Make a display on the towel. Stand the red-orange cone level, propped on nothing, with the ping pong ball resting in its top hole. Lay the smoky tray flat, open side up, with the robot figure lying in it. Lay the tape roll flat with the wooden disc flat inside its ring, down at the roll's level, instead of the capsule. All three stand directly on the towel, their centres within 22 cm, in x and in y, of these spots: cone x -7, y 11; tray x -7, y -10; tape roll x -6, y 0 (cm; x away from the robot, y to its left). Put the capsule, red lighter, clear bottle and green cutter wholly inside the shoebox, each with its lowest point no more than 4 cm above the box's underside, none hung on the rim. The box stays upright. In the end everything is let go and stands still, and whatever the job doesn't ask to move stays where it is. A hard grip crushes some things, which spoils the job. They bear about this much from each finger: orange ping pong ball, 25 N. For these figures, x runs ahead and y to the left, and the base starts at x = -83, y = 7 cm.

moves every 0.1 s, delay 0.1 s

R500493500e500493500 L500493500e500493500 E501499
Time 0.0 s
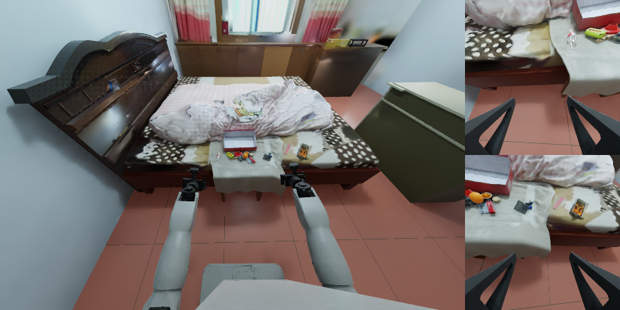C548 R593682369510558581599484499089e584655216 L444689363491564577599513502089e455655213 E500549

R500483501e500486501 L500485501e499486500
R501476501e500480501 L500479500e499480500
R501475501e500477500 L500477500e499477500
R501476501e500477500 L500476500e500477500
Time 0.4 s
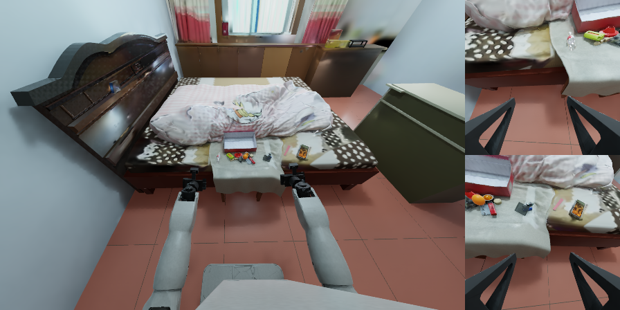C549 R589676366510558581599484499089e580649213 L440682360490564577599513502089e452650210 E500549

R500476500e500477500 L500475501e500477500
R500475500e500477500 L500476500e500477500
R501475500e500477500 L500477500e499477500
R501475501e500477500 L500477500e499477500
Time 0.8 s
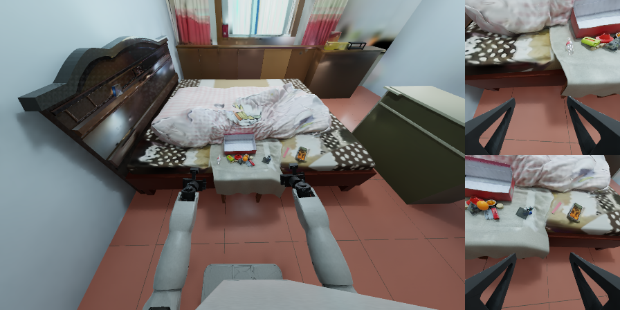C549 R588678366510558581599484500089e580651213 L439684360490564577599513502089e452652209 E500549

R500475501e500477500 L500476500e499477500
R500476500e500477500 L500476500e500477500
R501476500e500477500 L500476500e500477500
R501476500e500477500 L500477500e499477500
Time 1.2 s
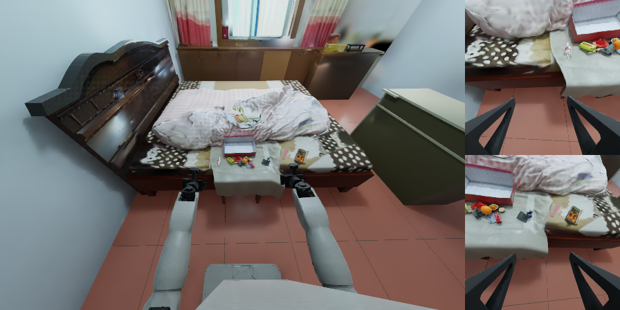C549 R586680364510558581599484499089e577654212 L437687359490564577599513502089e449654209 E500549

R501475501e500477500 L500477500e499476500
R500475501e500476500 L500476500e499476500
R500475500e500477500 L501476500e500477500
R501476500e500477500 L501476501e500477500
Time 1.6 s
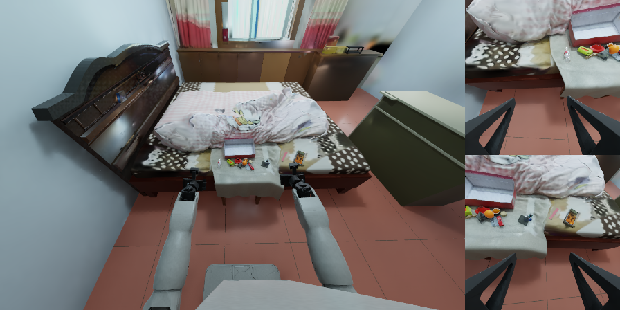C549 R588678362511558581599484498089e577652210 L439684358491564577599513501089e448652208 E500549

R501476500e500477500 L500476501e500477500
R500475501e500477500 L500476500e499477500
R501475500e500477500 L500476500e499477500
R501476500e500477500 L500477500e500477500
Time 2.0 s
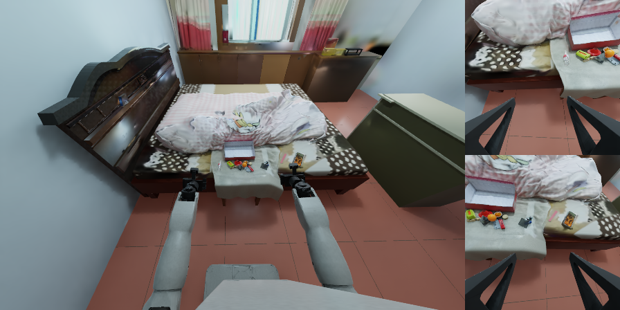C549 R592677367510558581599484500089e583651214 L443684361490564577599513502089e455651211 E500549

R501476500e500477500 L500477500e500477500
R500475501e500477501 L500477500e500477500
R500475501e500477501 L500476500e499477500
R501475501e500476500 L500476500e500476500
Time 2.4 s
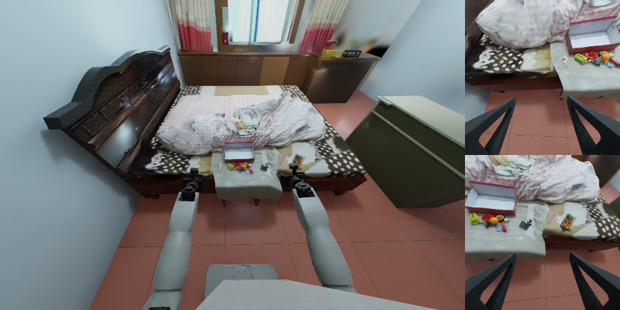C549 R592678366510558581599484499089e582651213 L443684361491564577599513502089e454652210 E500549

R501476500e500476500 L500477500e500476500
R501476500e500477500 L500477500e500477500
R500476500e500477500 L500476500e499477500
R500475501e500477500 L500476500e499477500
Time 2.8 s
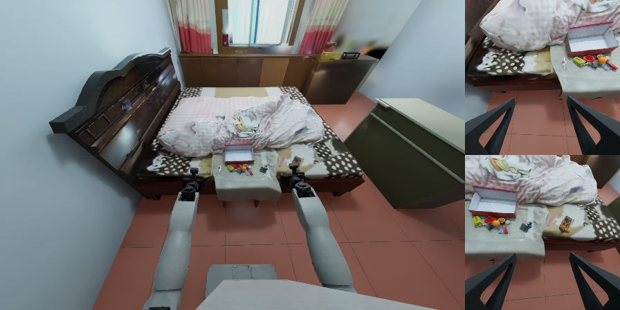C549 R589676364511558581599484498089e578650212 L440683360491564577599513501089e450651210 E500549

R501481500e500483500 L500482500e500483500
R501488500e500490500 L500489501e500490500
R501495500e500495500 L500495501e500495500
R501497500e500497500 L500498500e500497500
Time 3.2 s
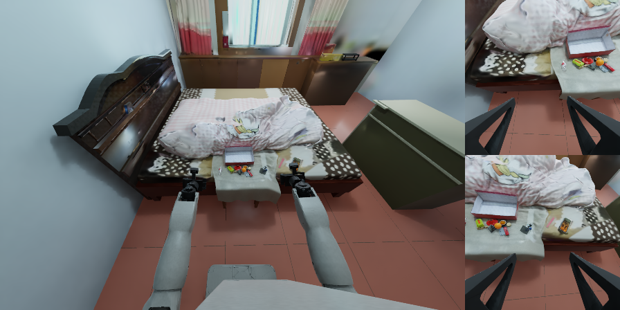C548 R590678366510558581599484499089e581653214 L442686360490564577599513502089e453653210 E500549

R501498500e500497500 Le500497500
R500498500e500497500 Le499497500
R500498500 L500498500
R500498500
R500498500
R500498500
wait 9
B505500501
B510499501
B515499500
B518499500
B520498500
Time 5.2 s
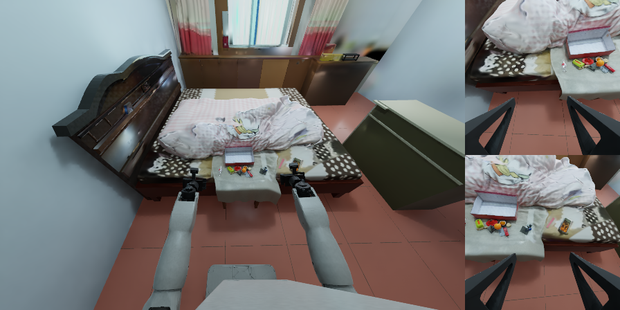C548 R590678367510558581599484499089e581653215 L442686362490564577599513502089e453653211 E500549

B520498500
B520498500
B520498500
B520498500
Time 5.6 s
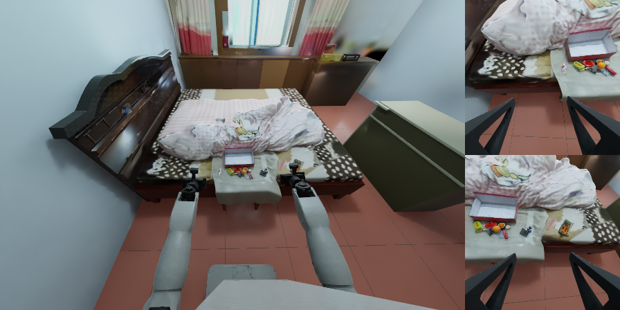C549 R587678367511558581599484499089e577652215 L438685363491564577599513501089e449652212 E500549

B520497500
B520497500
B520497500
B520497500
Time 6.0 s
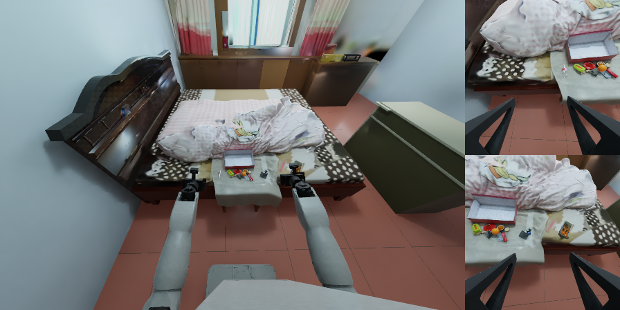C549 R588678365511558581599484499089e578652213 L439685361491564577599513501089e450652210 E500549

B520498500
B520498500
B520498500
B520498500
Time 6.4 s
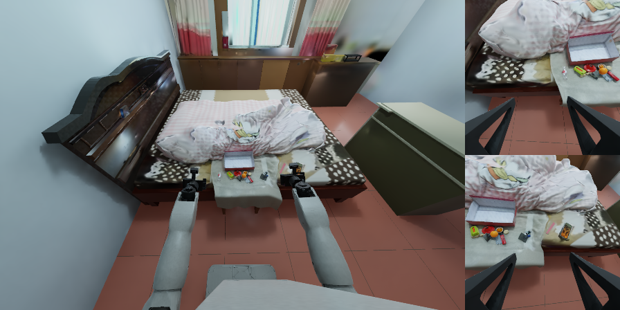C548 R591678366511558581599484499089e581653213 L442686361491564577599513501089e452653211 E500549

B520497500
B520497500
B520497500
B520498500
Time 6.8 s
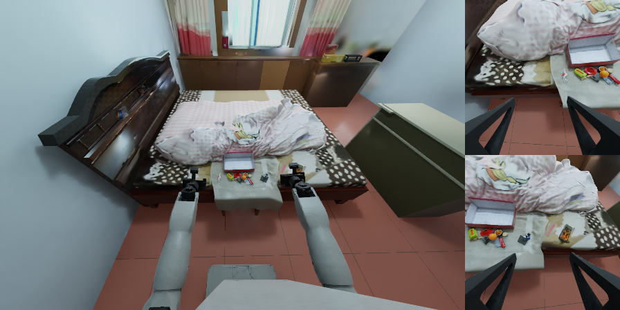C549 R592678370509558581599484501089e584653218 L443686363489564576599513503089e456653213 E500549

B520498500
B520498500
B519497500
B519497500
